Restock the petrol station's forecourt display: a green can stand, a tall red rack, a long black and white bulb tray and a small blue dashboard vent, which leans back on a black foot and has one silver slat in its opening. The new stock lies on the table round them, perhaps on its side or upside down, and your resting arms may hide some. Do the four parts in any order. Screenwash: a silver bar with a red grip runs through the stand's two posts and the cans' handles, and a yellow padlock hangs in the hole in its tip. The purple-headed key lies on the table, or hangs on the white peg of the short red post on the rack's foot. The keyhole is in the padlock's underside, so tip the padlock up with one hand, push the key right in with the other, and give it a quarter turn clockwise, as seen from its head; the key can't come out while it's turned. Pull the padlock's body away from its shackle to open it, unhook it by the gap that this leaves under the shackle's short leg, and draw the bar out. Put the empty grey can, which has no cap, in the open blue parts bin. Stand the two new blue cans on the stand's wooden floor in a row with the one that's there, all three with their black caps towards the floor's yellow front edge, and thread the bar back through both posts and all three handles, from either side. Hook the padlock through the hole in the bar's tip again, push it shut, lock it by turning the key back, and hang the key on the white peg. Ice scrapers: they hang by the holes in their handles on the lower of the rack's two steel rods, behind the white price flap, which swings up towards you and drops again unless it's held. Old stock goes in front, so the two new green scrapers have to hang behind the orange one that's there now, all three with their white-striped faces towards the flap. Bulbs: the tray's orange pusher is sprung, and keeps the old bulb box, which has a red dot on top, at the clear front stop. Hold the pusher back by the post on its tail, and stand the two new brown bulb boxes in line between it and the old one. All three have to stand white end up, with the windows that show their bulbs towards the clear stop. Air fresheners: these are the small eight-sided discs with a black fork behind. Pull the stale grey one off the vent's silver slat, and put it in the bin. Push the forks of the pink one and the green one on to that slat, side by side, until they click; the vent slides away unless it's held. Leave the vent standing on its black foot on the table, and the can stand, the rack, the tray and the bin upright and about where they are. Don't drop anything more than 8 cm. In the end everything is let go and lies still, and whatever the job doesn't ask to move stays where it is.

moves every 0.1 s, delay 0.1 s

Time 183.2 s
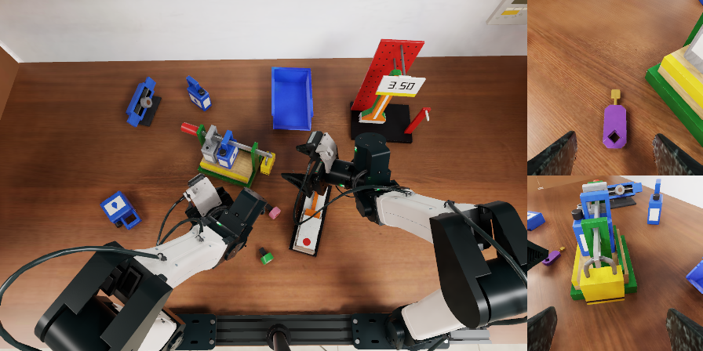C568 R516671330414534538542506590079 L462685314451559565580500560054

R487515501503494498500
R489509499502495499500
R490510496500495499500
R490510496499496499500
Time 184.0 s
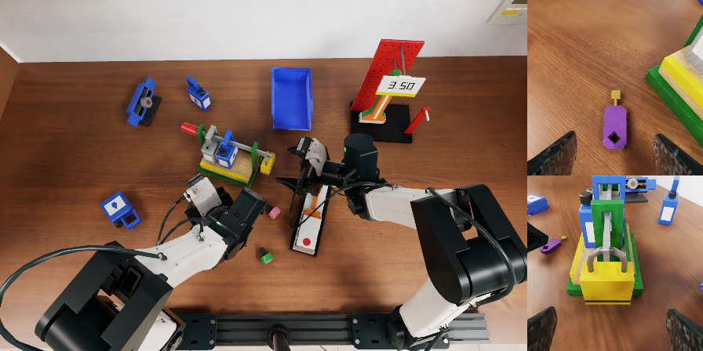C568 R512675330413535534536500593079 L462685314451559565580500560054

R498501499
hold
hold
hold
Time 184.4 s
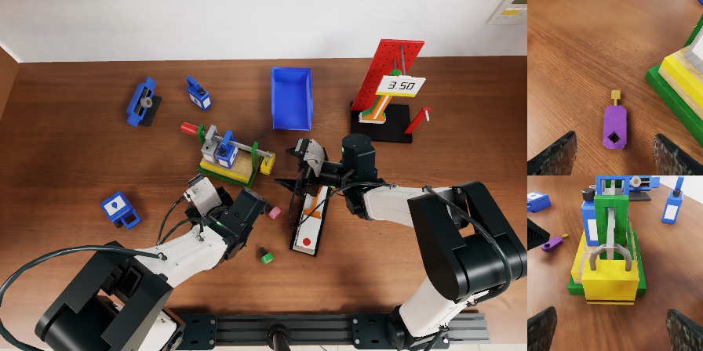C568 R511676330412535533535499594079 L462685314451559565580500560054

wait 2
R490502503500500502492 L496508505
R480505506500500504492 L492516511
R477507507498501503500 L489521508497501502500
R482509507496502502500 L491522504494503503500
R487507510497504501500 L494519503494504502500
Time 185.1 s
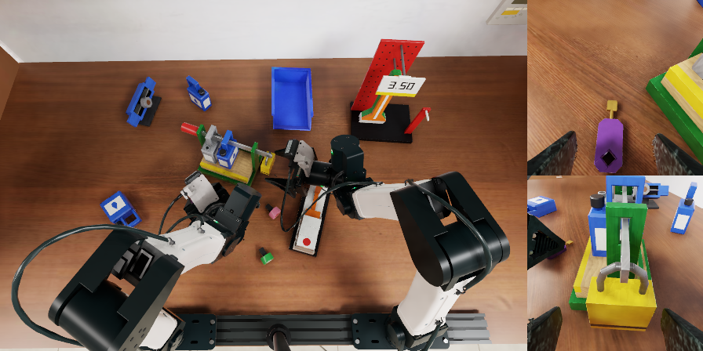C568 R505677331410531530531498595071 L460689318450557566578495563054

R488506512497505500500 L496518504495504502500
R493505509497505499500 L498514501495503502500
R499503507498505499500 L499509498495503502500
R503502506498505500500 L501504498497503501500
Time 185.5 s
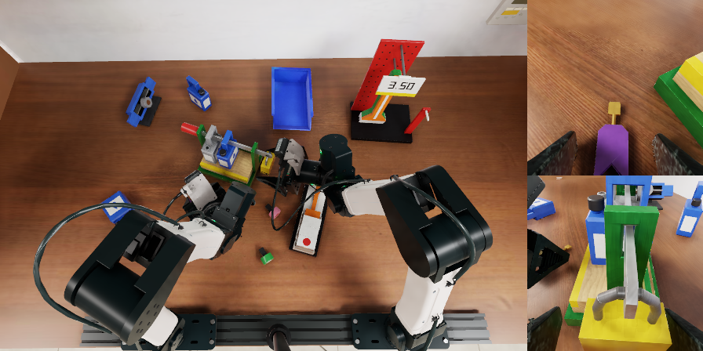C568 R500678332410531530531499595071 L458693319450558565578498562054

R504502506498505500500 L501503499498502500500
R503502505498504500500 L501503498498502500500
R504503505498504499500 L501503498498502500500
R503502504498503499500 L501503499
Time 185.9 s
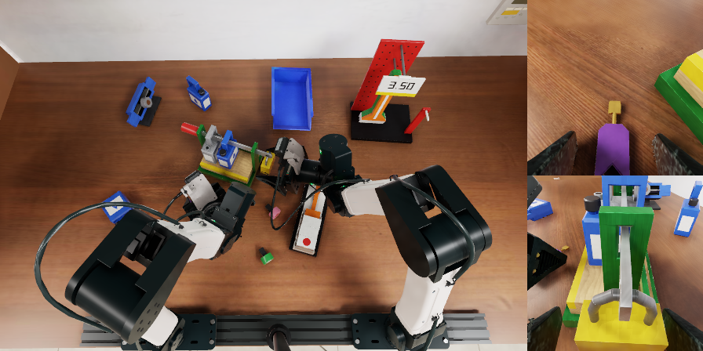C568 R500678333410531531532499595071 L458694319450558565579499561054

R503502503499503500500
R502501502
R502501501
hold
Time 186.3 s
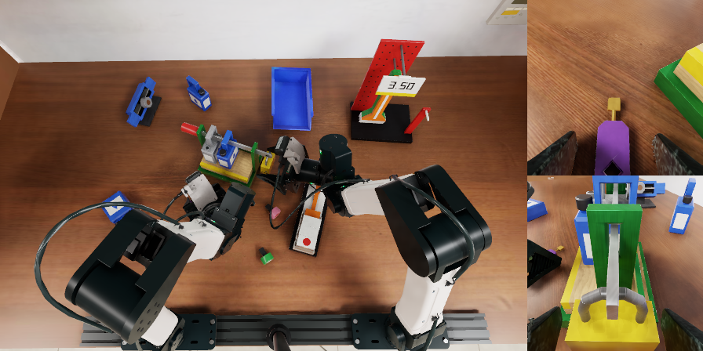C568 R500679334411531533535500594071 L458694319451559565580499560054

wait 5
R500501498
R500501498
R500502498
R500502498
R501502498
R501502498
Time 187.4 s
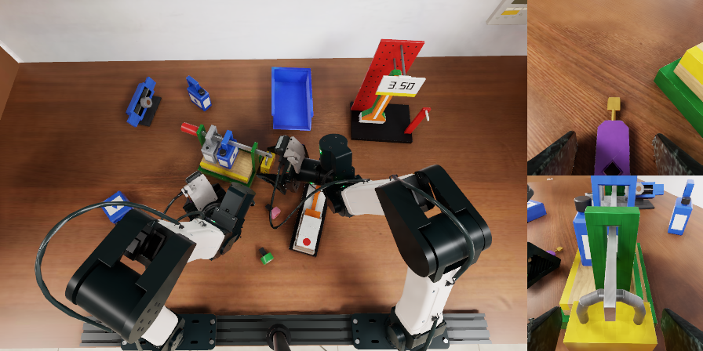C568 R500678334411531533535500594071 L458694319452559565580499560054

R501502498
R500502498
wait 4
R500500500499500500460 L500499500500500500460
R500500500499500500460 L500499499500500500460
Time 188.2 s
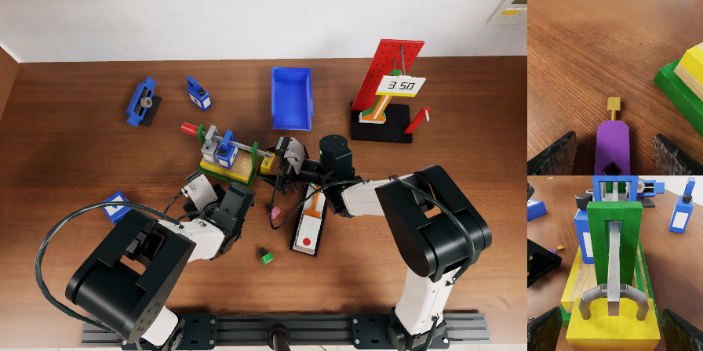C568 R501679333411531533535500594061 L458694319452559565580499560044

R500500500500500500481 L500499500500500500476
R500500500500500500488 L500499500500500500488
R500500500500500500488 L500499500500500500489
R500500500500500500488 L500499500500500500489
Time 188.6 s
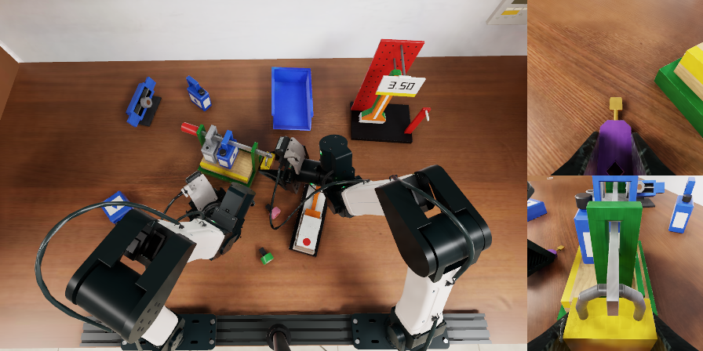C568 R501679333411531533535500594044 L458695319451559565580500560021

R504491501492499502490 L504474503502500496490
R508481501483499504490 L508449506504501491490
R506477500478499507490 L517446503506504477490
R505477502477500509490 L525456501506506464490
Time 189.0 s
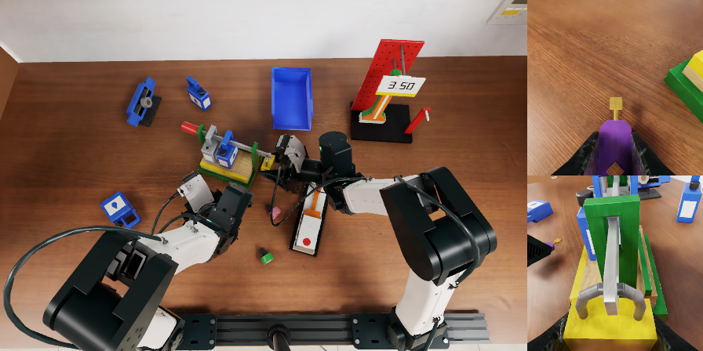C568 R501679332411535528534512593044 L457688316453562563580501560021

R504480502476501509490 L530473494502510458490
R503482501475502509490 L535484491499513455490
R503483501474502510490 L539488488497516454490
R502485500473503510490 L542488486496517454490
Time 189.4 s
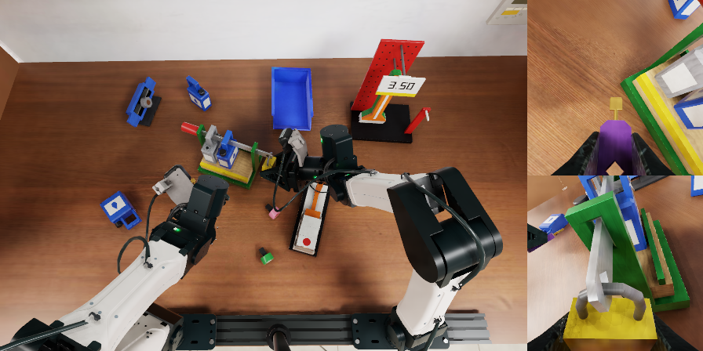C568 R501678330409536518533540586044 L462676315483571569576466554021

R503488501472503509490 L545484487498518453490
R503491501471503509490 L547480487500519452490
R503491502471503509490 L546478485499520452490
R503490502470503509490 L546475484499521452490
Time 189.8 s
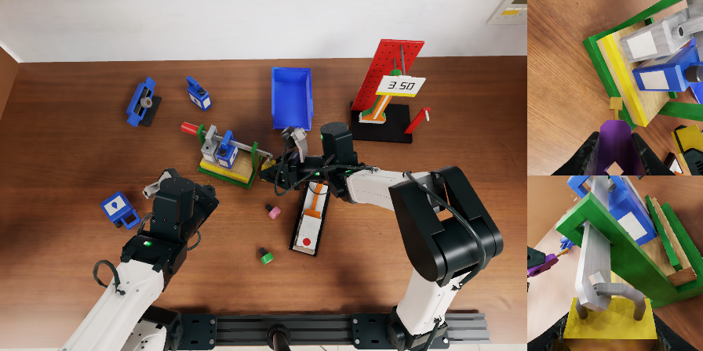C568 R501677327406534510531565570044 L470672313522569569559434546021

R503488504471504509490 L546477481498521452490
R503487505472504509490 L546478478496521451490
R504490503471505509490 L544478476495521451490
R505493501469505508490 L542478475494521452490
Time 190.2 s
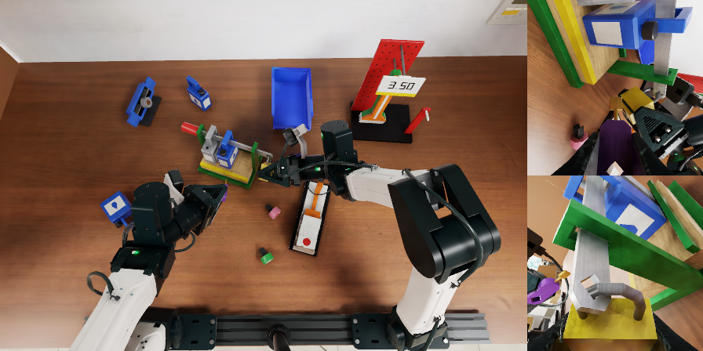C568 R500675326404528504527584547044 L480665311559546566529411536021

R505494498468505508490 L542485480491521459490
R505495494467504508490 L542493485488520465490
R504496493466503507490 L530502494487515478490
R504495494466503507490 L518509500487509488490
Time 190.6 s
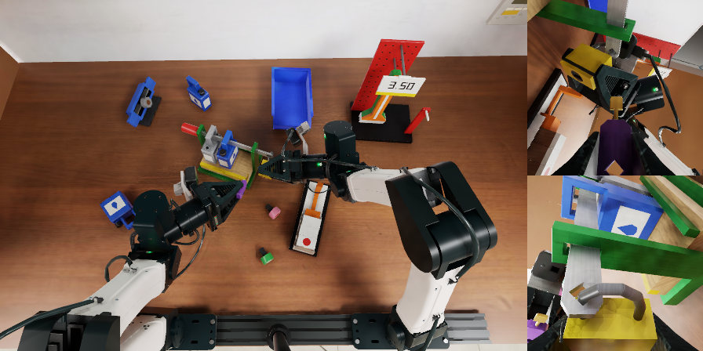C568 R500672326402522502522595521044 L491659311581516556498405530021

R503495494466504507490 L509503501493505494490
R503496493465504507490 L508494501499505497490
R500496493464504506490 L507490500502505498490
R498497492464504506490 L507490500503505498490
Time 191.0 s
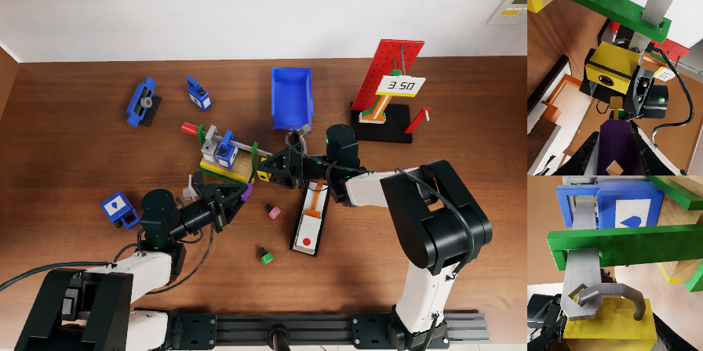C568 R499670324401514502514599493044 L492663310583517553493409540021

R498494497470504505490 L507489501503505498490
R497492501475503504490 L507490501503504498490
R498495501484502503490 L506492501502504499490
R499497501491501502490 L504495500501503499490
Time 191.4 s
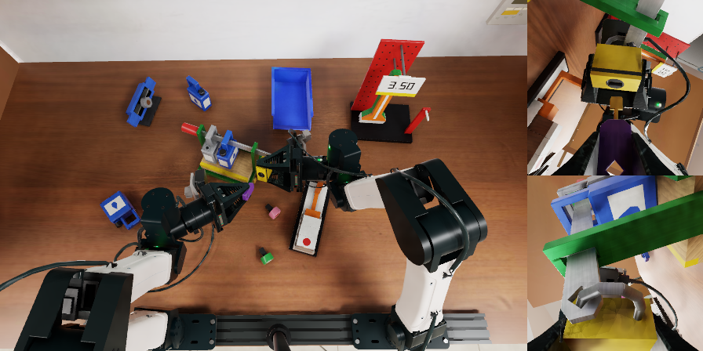C568 R498667324400509503508594467044 L493662311585515551493408539021

R499499501495501500490 L502497500
hold
R500498501
R500498501
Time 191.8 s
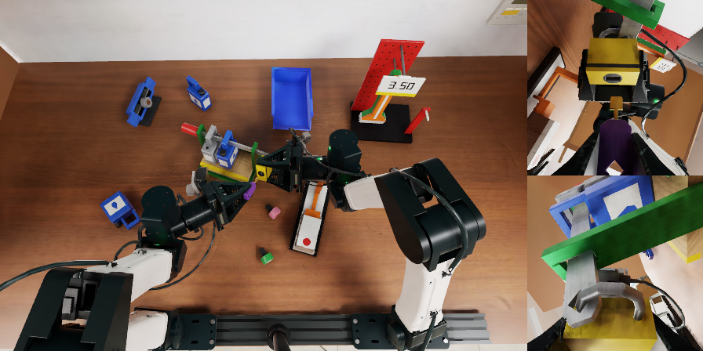C568 R498667324400509503507592462044 L494661310586514549493408538021

R500498501
R499498500
R499497500
R499497500
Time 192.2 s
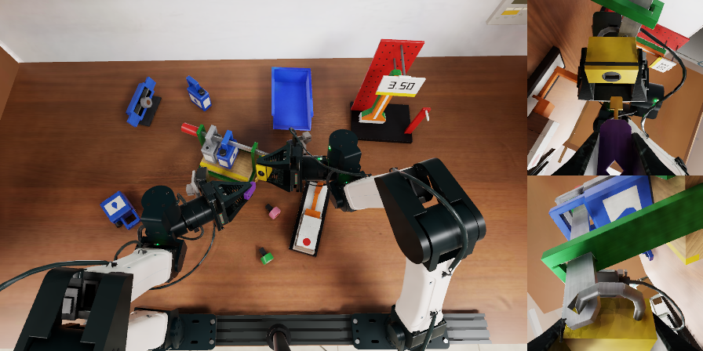C568 R498668325400509504507592461044 L494661311586514549493408538021

R499497499
R500497499
R500497499
R499497499
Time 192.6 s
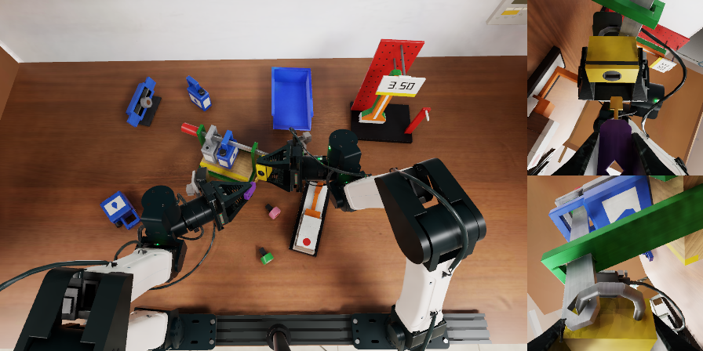C568 R498668325401509505507592461044 L494661310586514549493408538021

R499497499
R499497499
R500497499
R499497499
R499497499
R500497499
R500497499
R500497499
R499498499
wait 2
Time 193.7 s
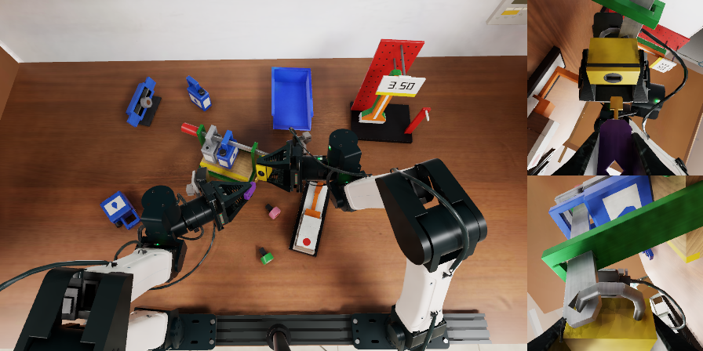C568 R498667325400509504507592461044 L494661310586514549493408538021

hold
L502502503500499501490
L503503506499498501490
L504505508498497501490
L504505509498496501490
L502504507499497501490
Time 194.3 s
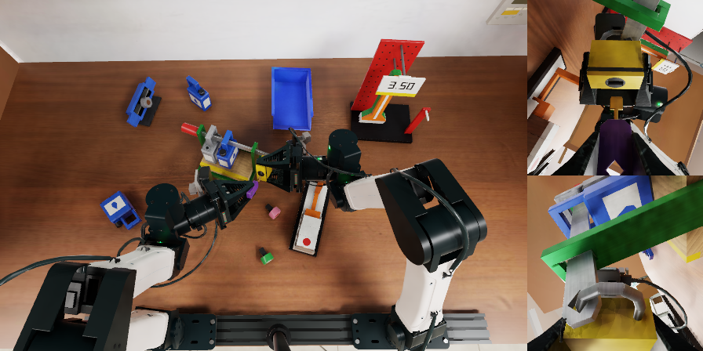C568 R498667324400509504507592461044 L496662312586515549494408540021

L499501506500497501490
L498499504
L499499503
L499499502
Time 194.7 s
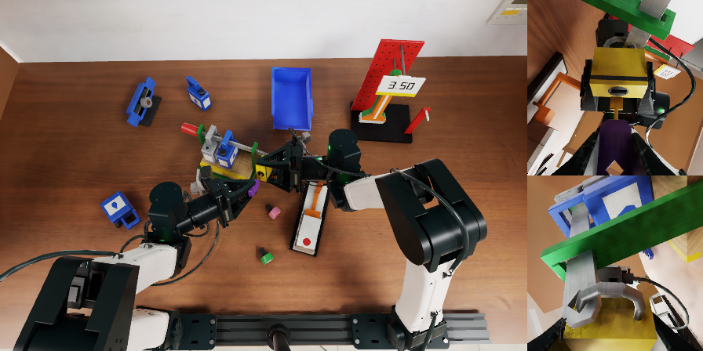C568 R498667324400509504507592461044 L496663313585516550493409541022

L499499501
hold
hold
hold
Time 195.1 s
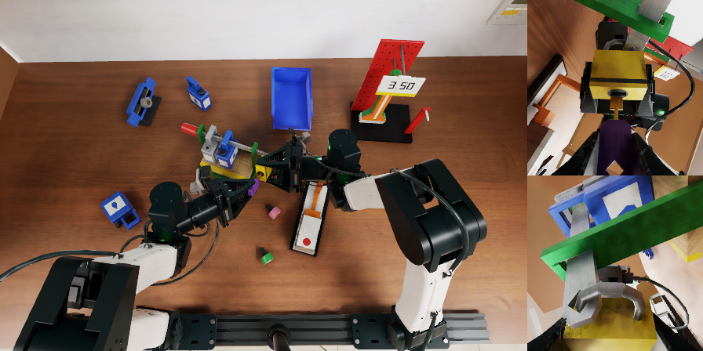C568 R498667324400509504507592461044 L496663313584517551493409541022

hold
hold
L500499500
hold
L500500501
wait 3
L500500502
hold
L501501502
L501502502
L501502501
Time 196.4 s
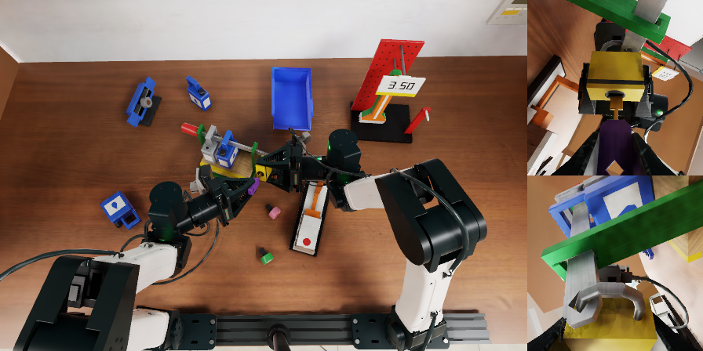C568 R498667324400509504507592461044 L496662314584516551493409540022

hold
L501501501
L501501502
L500502501
L500501501
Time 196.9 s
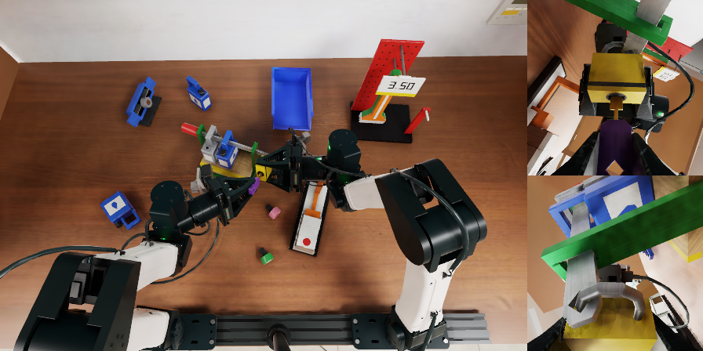C568 R498667324400509504507592461044 L496663314584516551493409540022

hold
hold
L500500501
L501501501
hold
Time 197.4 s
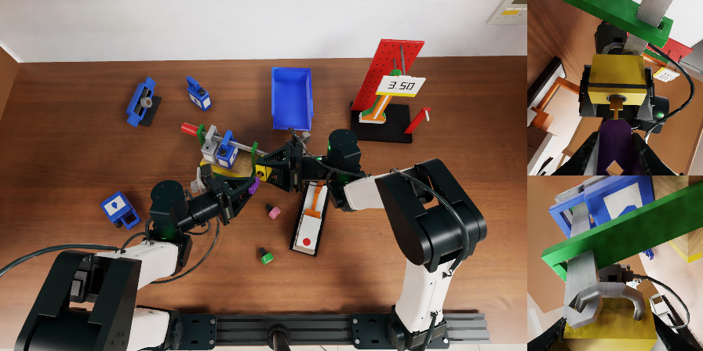C568 R498667324400509504507592461044 L496663314584516551493409540022

hold
L501500501
L502501504
L503502506
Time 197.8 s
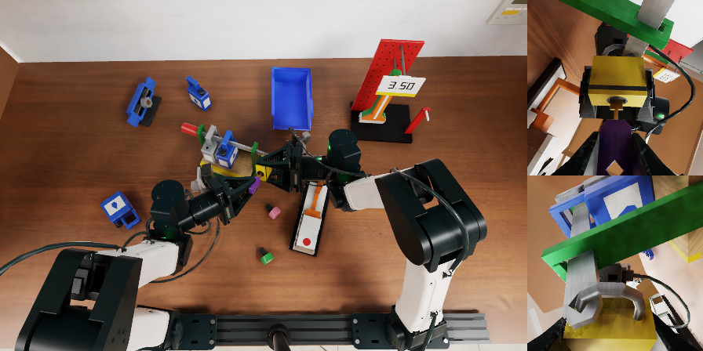C568 R498667324400509504507592461044 L496663315584516551493409540022

L504503509
L505504510
L504503507
L502502503
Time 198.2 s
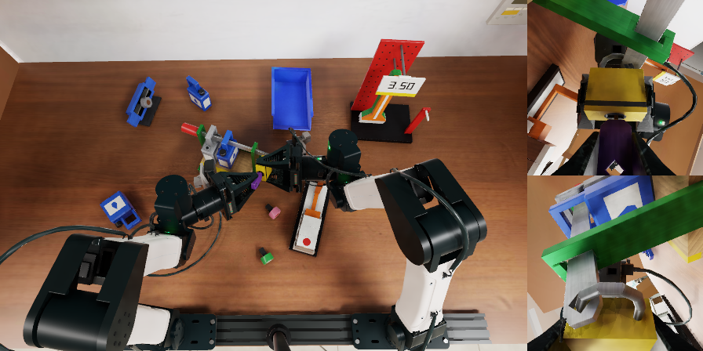C568 R498667325401509504507592461044 L497664318584516551494408540022

L502501501
R500499498
L502501500
hold
R500499498
R499499498
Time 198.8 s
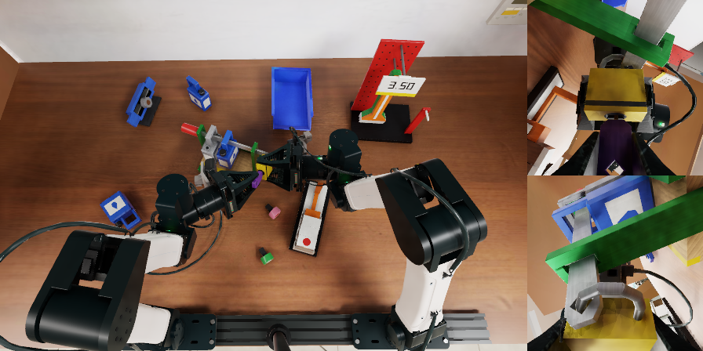C568 R498667325401509505506592461044 L498664318584516552494408539022

R499499498
R499499497
R499500498
R499499498
R499499498 L499498499506505509490
R499499498 L497494498512510519490
R498498497 L498491497519513527490
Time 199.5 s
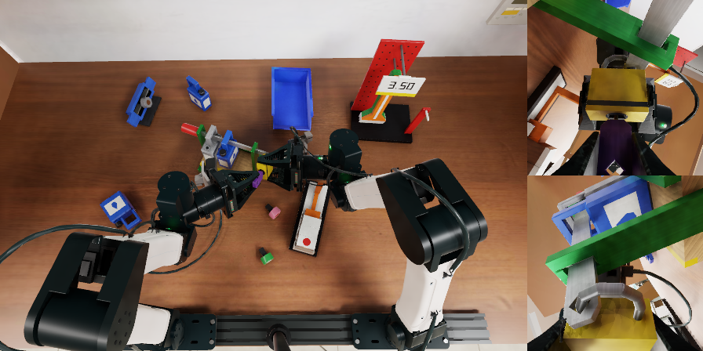C568 R499668326401510506507592460044 L498664319584521549498409541022

R498498496 L499493496524515531490
R498499498 L499495498527515532490
R499499499 L500495498528516532490
L500495499527516532490
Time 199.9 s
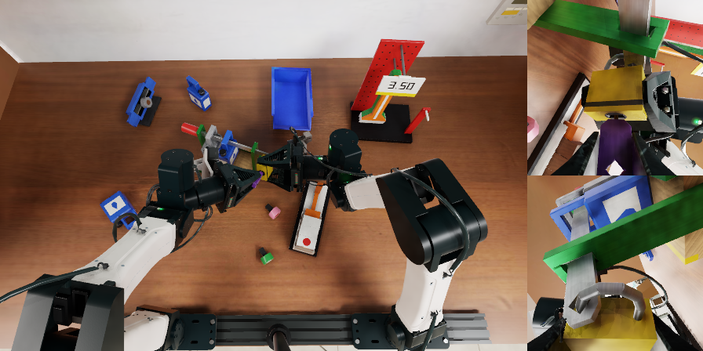C568 R498667325401509504507592461044 L498664318581541542531410530022

L499495499526517532490
L499495499525517533490
L499495499524517533490
L499495499523517532490
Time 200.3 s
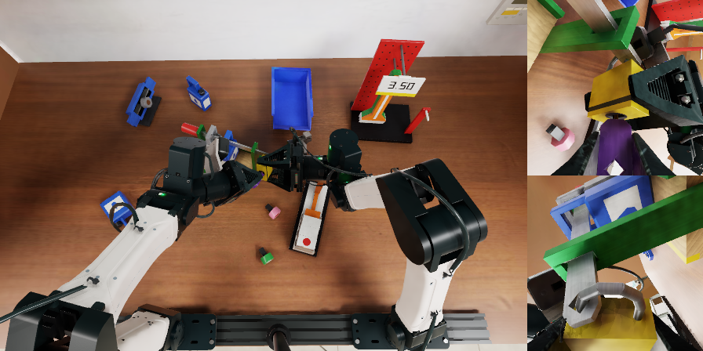C568 R498667325400509504507592461044 L498664318570560539562422508022

L499495499522517532490
L498496499521517532490
L498497499520516532490
L498500499518516532490
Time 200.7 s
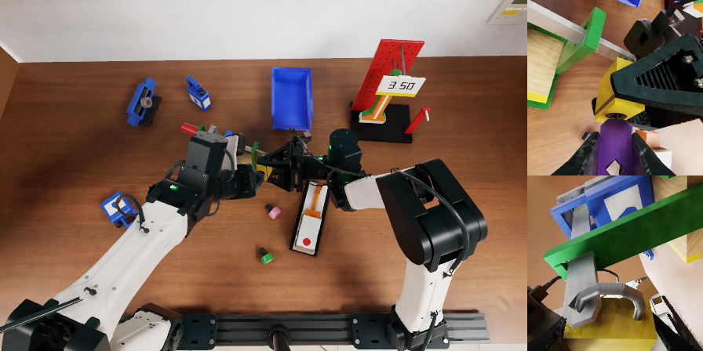C568 R498667325400509504507592461044 L498664318553574542584448485022

L497503500517516533490
L498502502513512526490
L499501504510509518490
L499501504506505510490
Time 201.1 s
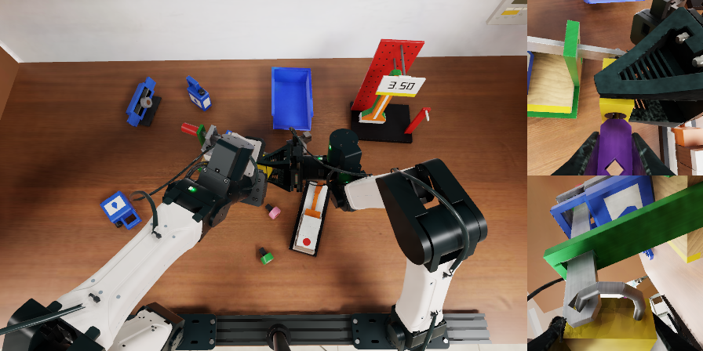C568 R498667325400509504507592461044 L498664318535580548592479467022

L498501503503504506490
L498501502502503503490
L499501502
hold
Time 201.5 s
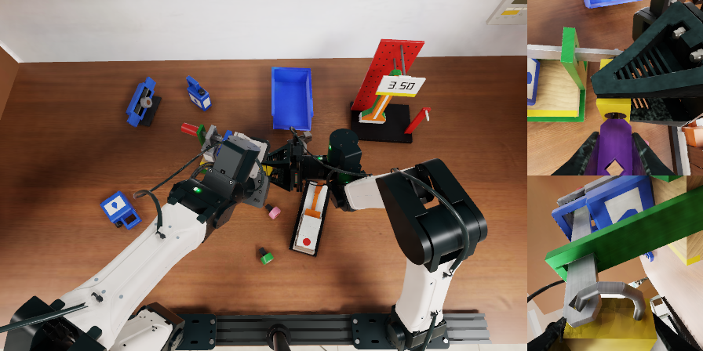C568 R498667325401509505507592461044 L498664318532581550592486464021

hold
hold
hold
L499501501500500500526
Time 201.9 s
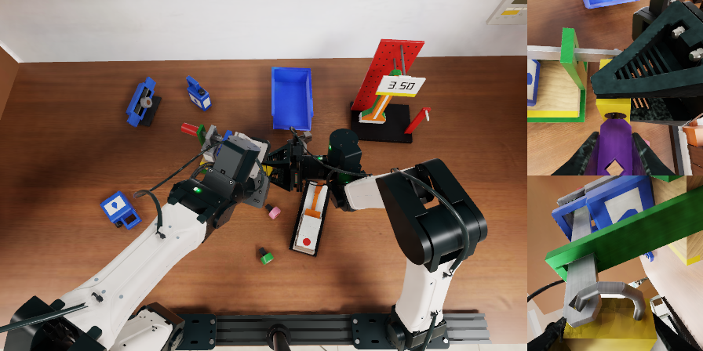C568 R498667325401509505507592461044 L498664318532581550592487463021

L499501501500500500526
L499500501500500500516
R504502507500503500490 L498497501
R504502507500504500490 L498497501
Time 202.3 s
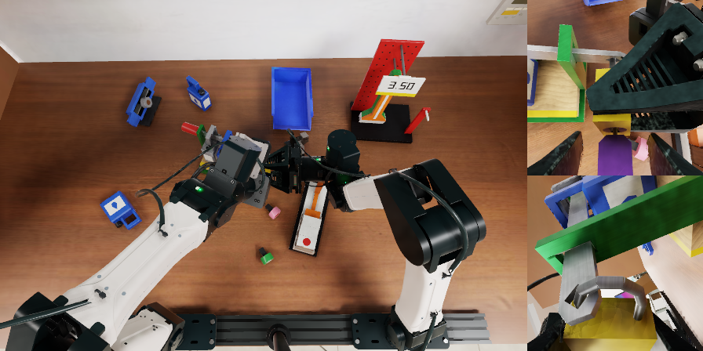C568 R497667323400508501507592462044 L498665318531581549592487463046

R503502507499504500490 L499497501
R503504507498504499490 L494489490
R503504506498503499490 L489480479
R502504505499503499490 L480473474500497497500
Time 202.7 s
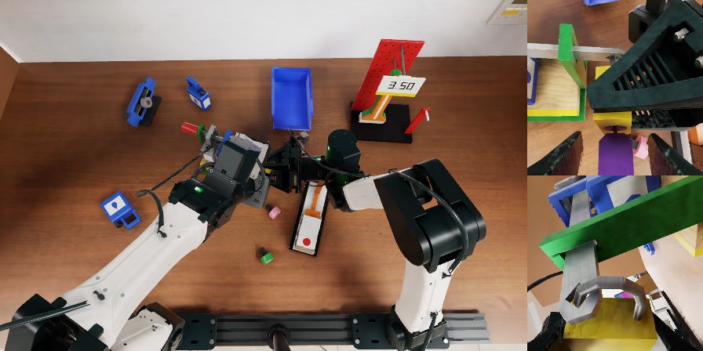C568 R497666323400508501507593463044 L497664317531581549592487463046

R502503505499503499490 L474472475498493494500
R502503505499503499490 L466486493493483486500
R502503504 L461496511488475479500
R502505503501500491490 L460504521485470474500
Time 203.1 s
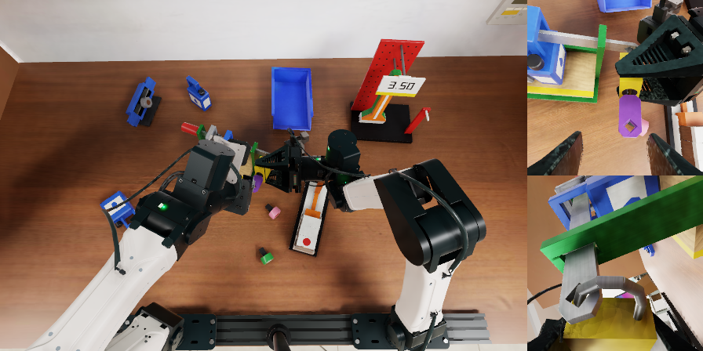C568 R497666323400508502507592462044 L488654313532579553594480472046

R502506502503497483490 L464505523484470470500
R501501499511494479490 L468503525484469468505
R501503498518491478490 L469500526485469467505
R501504499521490477490 L470497528486469467505
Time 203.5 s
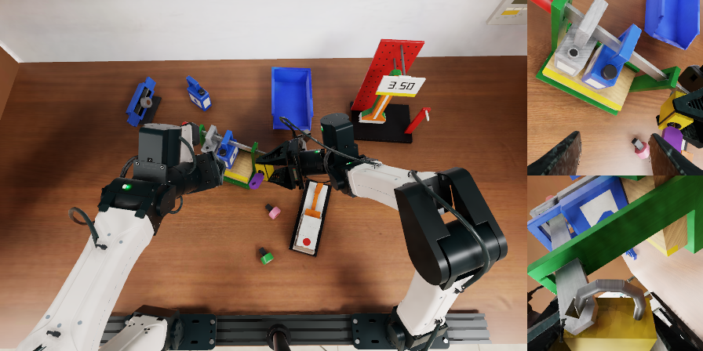C568 R499668325404529499526584452044 L473656322534578553589455510049

R501505500521488477490 L469496528486468467500
R502504500519487476490 L468496529485468466500
R502504501517486476490 L467496529485467466500
R500504498514488482490 L471501531487469468500
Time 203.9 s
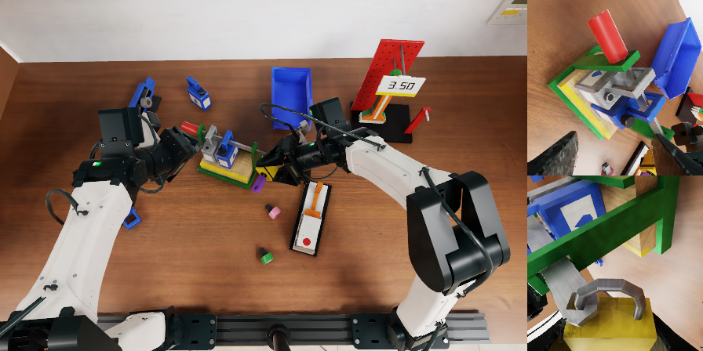C568 R500669324416554493553576462044 L460655332538574556562435544052

R497504495512490488490 L476506533488471470500
R494503490508493494490 L490511525490480478500
R492502486505495497490 L500512516492488485500
R492499486503496499490 L504507507495494491500
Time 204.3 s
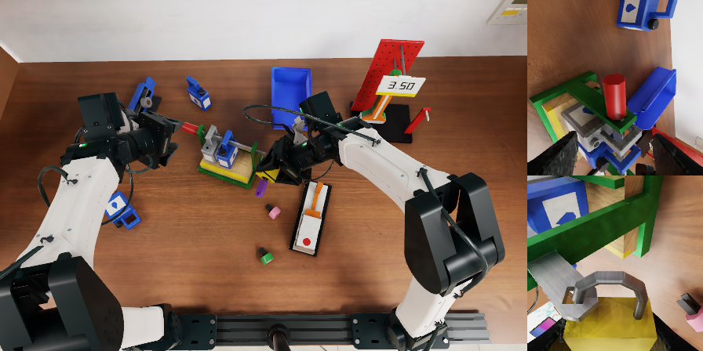C568 R501671323426566493566570473044 L453658343539570560531429563052

R494499487502497500490 L503502503497497494500
R496498489 L502500501499498496500
R497498490 L502500501499499497500
R496498490500497502490 L502501500499499497500
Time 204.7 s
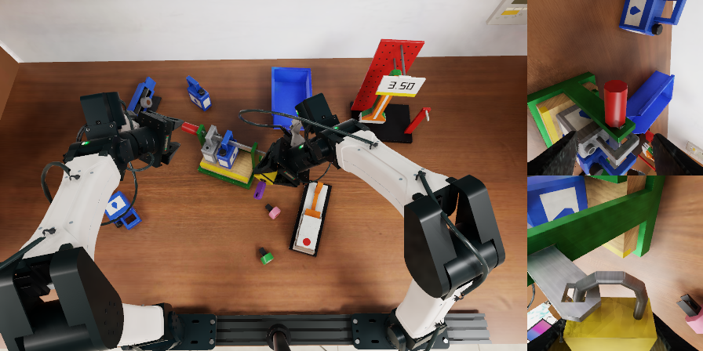C568 R500671322427568493567570475044 L452659344540570560526429565052

R496498490500497502490 L502502499498499497500
R497498491499498502490 L502502499498500497500
R497499492 L502502499
R497499494
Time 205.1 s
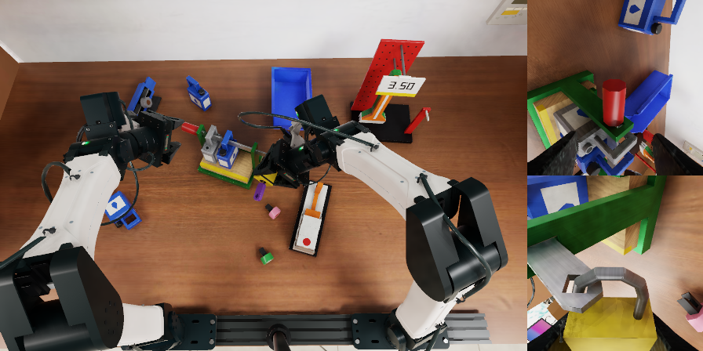C568 R500671321427568494567570476044 L453659344541569560524429566052

R498499496
R498499497
R498500497
R499500498
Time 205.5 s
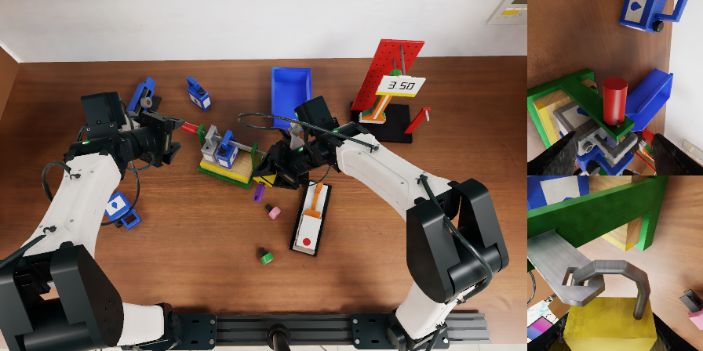C568 R500671320426567493567571476044 L453659344542569559524429566052

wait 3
R500501502
R500501503
R500501505
R500501506
R501501509
R503501511
R504501514
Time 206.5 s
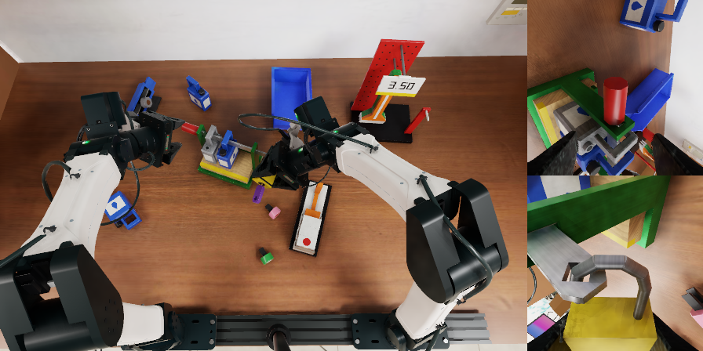C568 R499670319426566491566571476044 L453659344542569559524429566052

R504501517
R505503520
R506503522
R507502525
